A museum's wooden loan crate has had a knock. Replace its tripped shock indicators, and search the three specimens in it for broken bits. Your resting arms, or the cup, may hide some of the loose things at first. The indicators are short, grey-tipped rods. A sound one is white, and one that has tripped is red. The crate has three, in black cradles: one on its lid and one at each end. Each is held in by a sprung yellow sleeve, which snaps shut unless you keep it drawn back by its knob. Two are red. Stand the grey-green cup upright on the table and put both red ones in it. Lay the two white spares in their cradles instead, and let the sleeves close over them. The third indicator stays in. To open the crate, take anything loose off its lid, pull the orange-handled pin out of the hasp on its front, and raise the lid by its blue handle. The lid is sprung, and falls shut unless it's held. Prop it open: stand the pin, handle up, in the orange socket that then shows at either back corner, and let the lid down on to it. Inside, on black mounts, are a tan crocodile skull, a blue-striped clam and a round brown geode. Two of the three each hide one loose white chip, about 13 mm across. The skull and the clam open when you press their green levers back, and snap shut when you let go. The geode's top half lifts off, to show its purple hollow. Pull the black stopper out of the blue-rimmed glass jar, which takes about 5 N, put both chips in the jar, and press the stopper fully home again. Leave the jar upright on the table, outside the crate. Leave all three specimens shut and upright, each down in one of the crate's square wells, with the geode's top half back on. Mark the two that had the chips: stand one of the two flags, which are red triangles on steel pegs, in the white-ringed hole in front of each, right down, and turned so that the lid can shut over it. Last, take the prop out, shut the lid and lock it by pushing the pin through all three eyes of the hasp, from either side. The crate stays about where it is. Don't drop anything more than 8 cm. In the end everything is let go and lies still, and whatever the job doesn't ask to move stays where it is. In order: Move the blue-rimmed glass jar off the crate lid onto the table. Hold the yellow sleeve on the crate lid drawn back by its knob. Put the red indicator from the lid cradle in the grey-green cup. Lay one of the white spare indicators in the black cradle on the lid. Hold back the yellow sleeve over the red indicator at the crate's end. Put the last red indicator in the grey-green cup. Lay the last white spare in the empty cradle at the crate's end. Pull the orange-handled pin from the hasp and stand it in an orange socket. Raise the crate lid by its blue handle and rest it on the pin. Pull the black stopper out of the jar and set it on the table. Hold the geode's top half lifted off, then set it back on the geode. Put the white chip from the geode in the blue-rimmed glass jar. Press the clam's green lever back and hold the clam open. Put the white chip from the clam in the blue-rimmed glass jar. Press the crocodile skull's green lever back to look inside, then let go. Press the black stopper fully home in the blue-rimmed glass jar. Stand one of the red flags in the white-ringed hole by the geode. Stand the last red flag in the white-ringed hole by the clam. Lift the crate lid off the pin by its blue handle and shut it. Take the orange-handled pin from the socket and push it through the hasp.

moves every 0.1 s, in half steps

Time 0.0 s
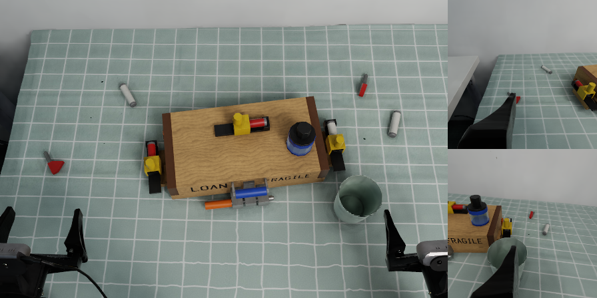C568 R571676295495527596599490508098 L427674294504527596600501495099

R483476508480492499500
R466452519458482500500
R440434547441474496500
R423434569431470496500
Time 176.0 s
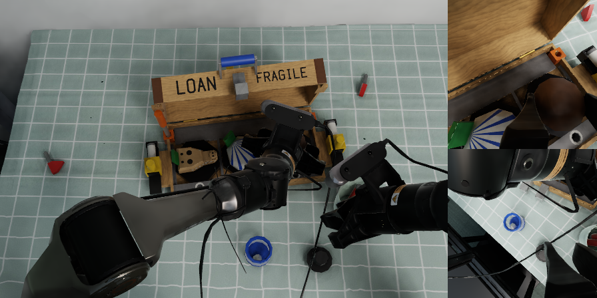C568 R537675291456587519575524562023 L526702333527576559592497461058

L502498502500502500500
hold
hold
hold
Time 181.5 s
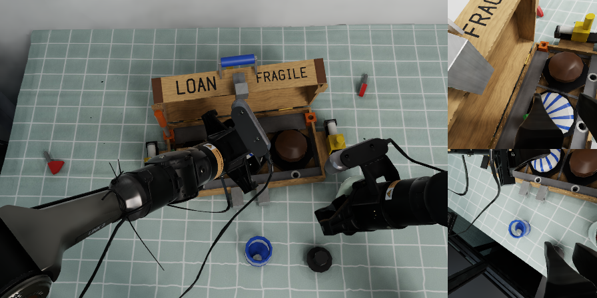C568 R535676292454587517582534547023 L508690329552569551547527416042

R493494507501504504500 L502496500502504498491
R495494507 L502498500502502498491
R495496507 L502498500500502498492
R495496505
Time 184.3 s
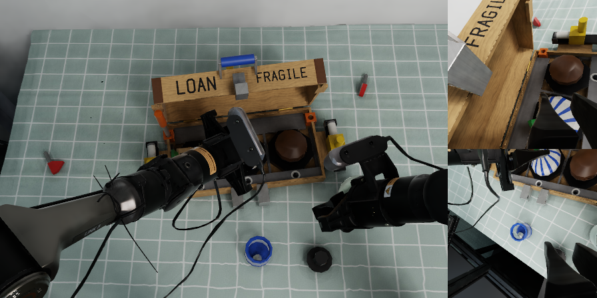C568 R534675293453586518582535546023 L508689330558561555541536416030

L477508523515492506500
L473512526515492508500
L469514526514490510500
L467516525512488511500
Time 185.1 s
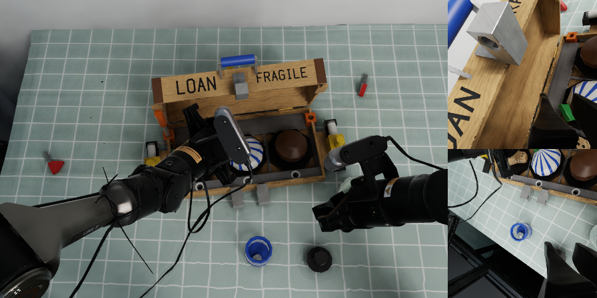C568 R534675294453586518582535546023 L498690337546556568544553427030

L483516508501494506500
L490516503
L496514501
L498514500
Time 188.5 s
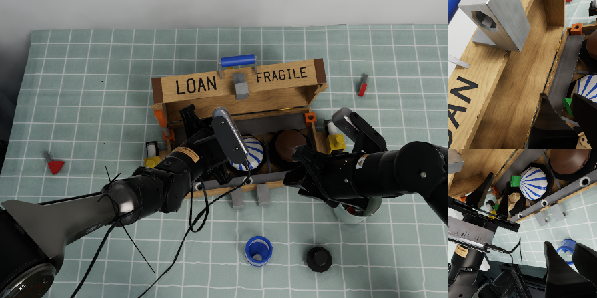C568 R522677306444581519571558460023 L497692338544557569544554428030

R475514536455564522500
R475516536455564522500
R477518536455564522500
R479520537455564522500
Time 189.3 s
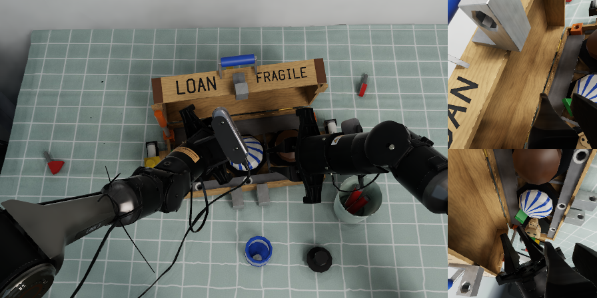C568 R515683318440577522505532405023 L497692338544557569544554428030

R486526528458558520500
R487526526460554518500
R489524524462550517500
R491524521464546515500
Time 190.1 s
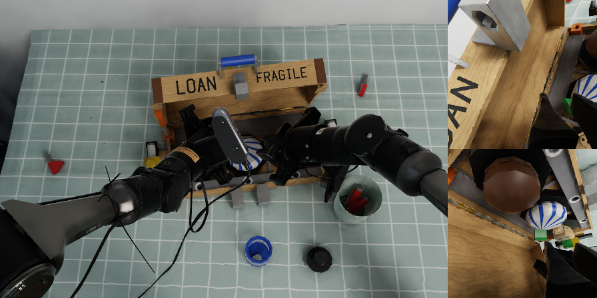C568 R513690326441576526453494412023 L497692338544557569544554428030

R497514506485520506500
R498510502488512504500
R498506500494506503500
R498504498
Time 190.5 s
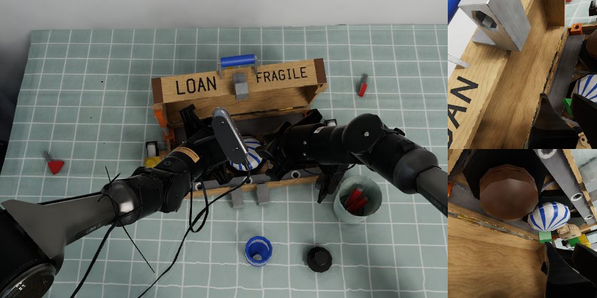C568 R512691327441576527447488416023 L497692338544557569544554428030

R499504496
R499506496
R499506494
R501506494
R501506494
R501506494
R501506494
R501506494
R501506494
R501506494
R501506494
R501506494
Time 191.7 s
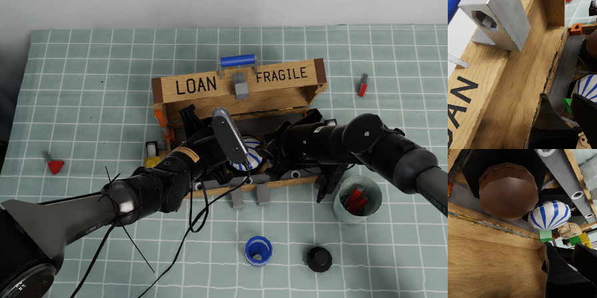C568 R512691328441576527447488416023 L497692338544557569544554428030

R501506494 L500506500
R501506496 L500510500
R500504498 L500518502
L500522502
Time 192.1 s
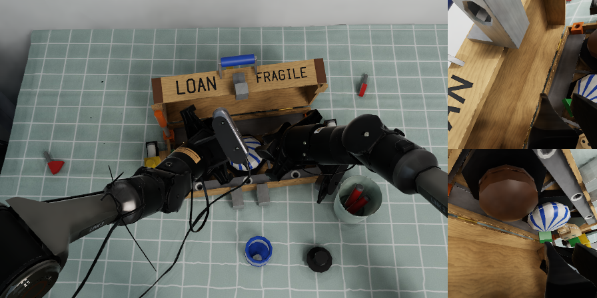C568 R512691327441576527447488416023 L497694338544557569545553428030

L498524500
L498524500
L498520500498500500500
L498516498
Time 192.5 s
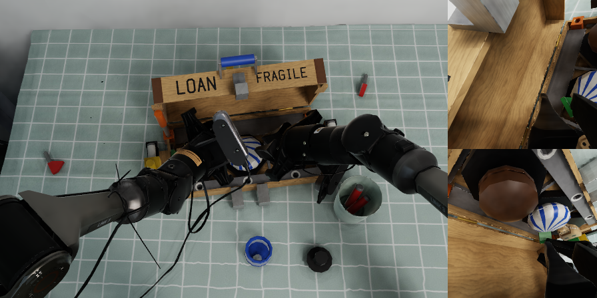C568 R512691327441576527447488416023 L497697339544557569545553428030

L498510498
L498506498
L498504498
L498504498
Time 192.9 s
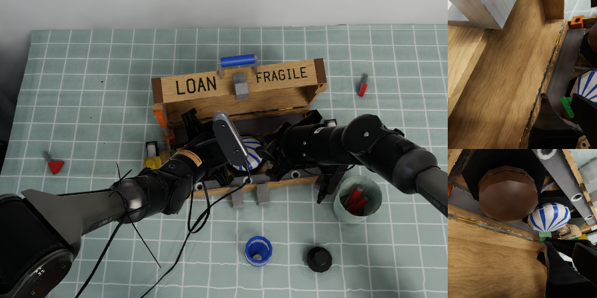C568 R512691327441576527447488416023 L497697339544557569545553428030

L498504498
L498504498
L498504498
L498504498
L498504498
L498504498
L498504498
hold
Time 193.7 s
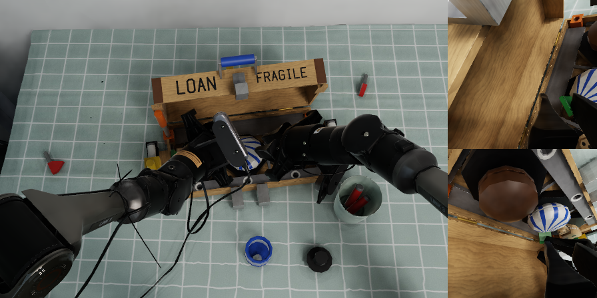C568 R512691327441576527447488416023 L497698338544558569544553428030

hold
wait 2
L496500503
L495500505
L489502508
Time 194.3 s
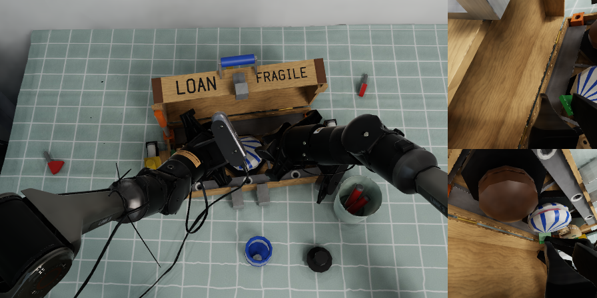C568 R512691327441576527447488416023 L496698339544558569544553428030

L487502510
L487504510
L489506510
L491508509
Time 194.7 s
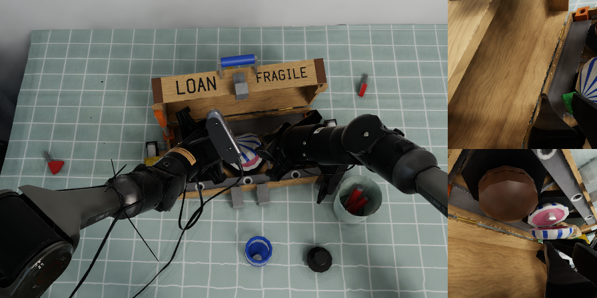C568 R512691327441576527447488416023 L494699340543558569544553427030

L491510509
L493508507
L495508505
L498504502
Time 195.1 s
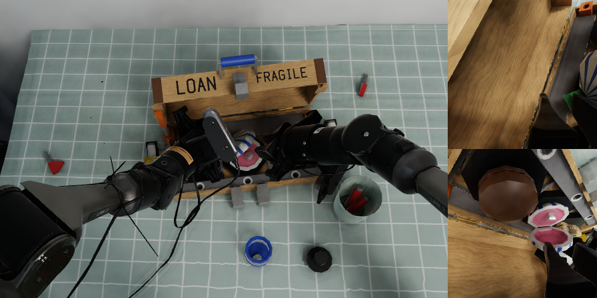C568 R512691327441576527447488416023 L493701341544558569545553428030

hold
hold
hold
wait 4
R494510501
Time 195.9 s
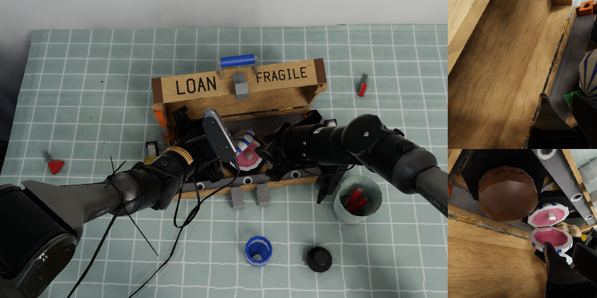C568 R512692327441576527447488416023 L493701341544558569545553428030

R488520504
R480532505
R477538507
R479536507
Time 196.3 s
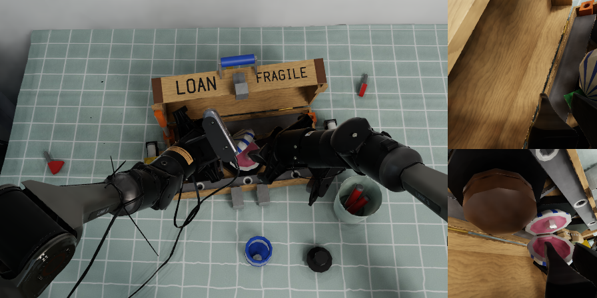C568 R509697327441576526447487416023 L493701341544558569545553428030

R481534507
R485528508
R487524508
R489520508
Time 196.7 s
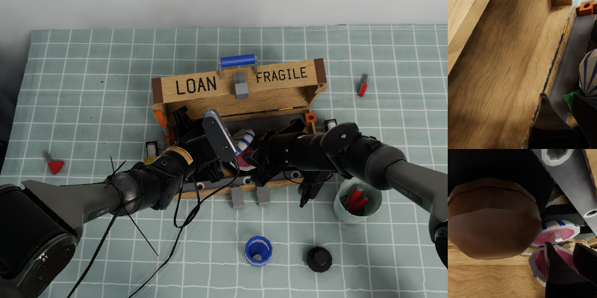C568 R507702328441577526447488416023 L493701341544558569545553428030

R487516508
R489512510
R491506509
R495500509
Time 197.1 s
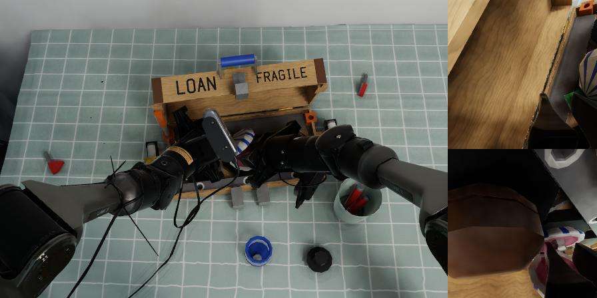C568 R505705329441577526447488416023 L493701341544558569545553428030

R497500506
R499500506
R499500506
R499500506
R499500504
R499500504
R499500504
R499500504
R499500504
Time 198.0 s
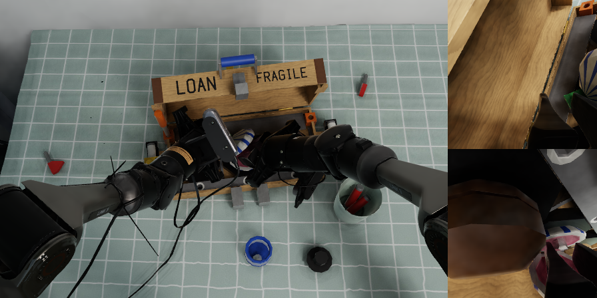C568 R505705329441576526447488416023 L493701341544558569545553428030

R501500504
hold
hold
R500500502500500502495
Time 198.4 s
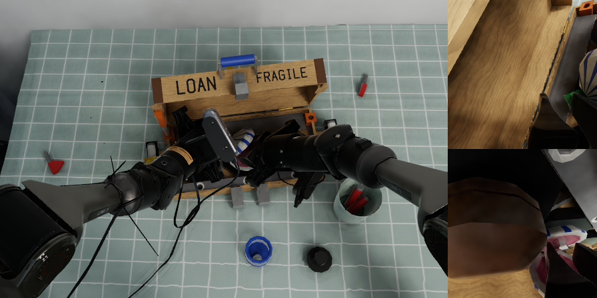C568 R505705329441576527447488416022 L493701341544558569545553428030

R500500502500500502495
R502500502500500502492
R502500500500500500492
R502500500500500500493
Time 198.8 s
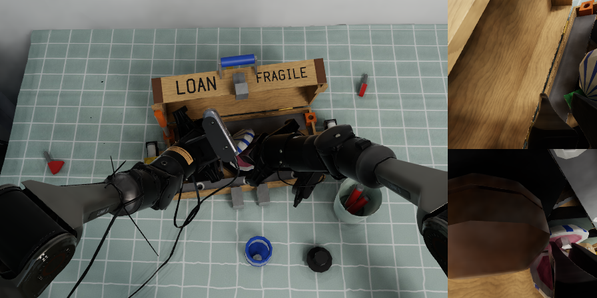C568 R505705330441576527447488416013 L493701341544558569545553428030

R502500498498500500495
R504500499498500500495
R502500500500500500495
R502500500500500500506
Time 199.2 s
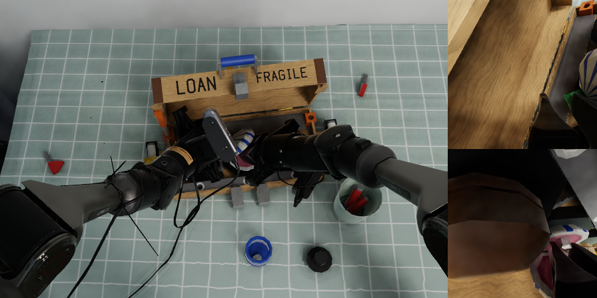C568 R504705330441576527447488416013 L493701341544558569545553428030

hold
R512494496498502500500
R519486493496502503500
R519478491
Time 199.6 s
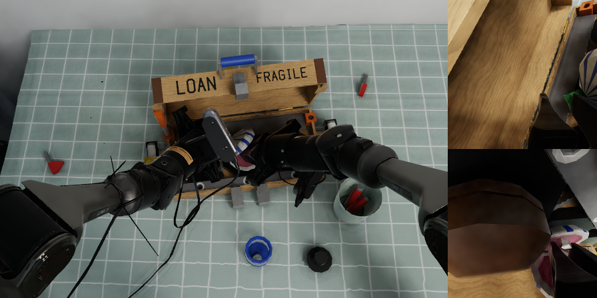C568 R506704330441576527446488417013 L493701341544558569545553428030

R517470490
R516458484
R522452481
R529446478
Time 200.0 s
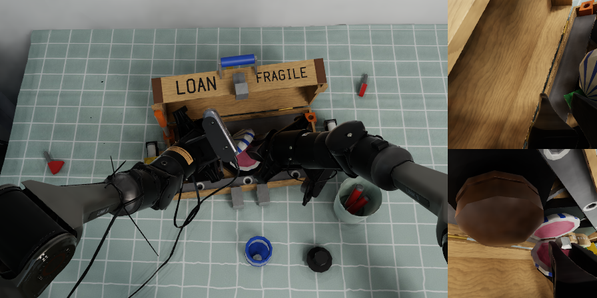C568 R508698329440575528446488417013 L493701341544558569545553428030

R533444475
R529454476496498499500
R523466479
R516480484
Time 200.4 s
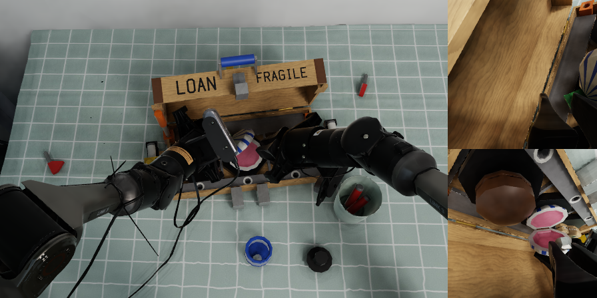C568 R512692326441576527446487417013 L493701341544558569545553428030

R511486488
R499490494500498500500
R492490499504496499500
R492490499
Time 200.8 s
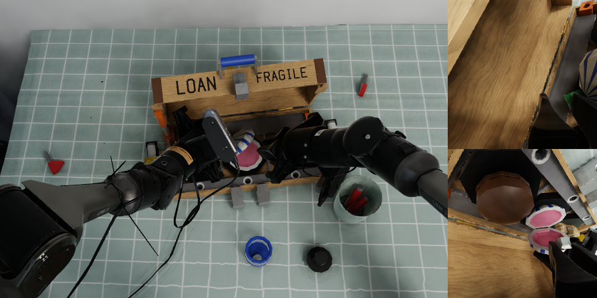C568 R512691326441576526446487417013 L493701341544558569545553428030

R494490501
R498492500
R500492500
R500492500
R500492500
R500494500
R500494500
R500494500
R500494500
R500494500
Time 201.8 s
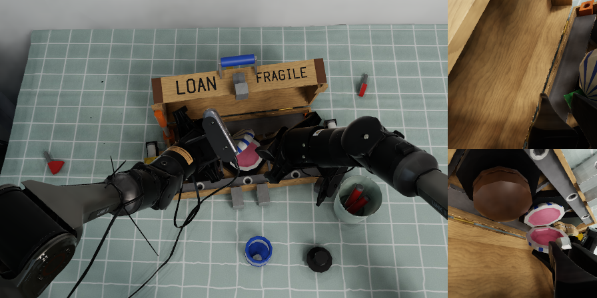C568 R512691326441576526447487416013 L493701341544558569545553428030

R500494500
R500494500
R500494500
R500496500
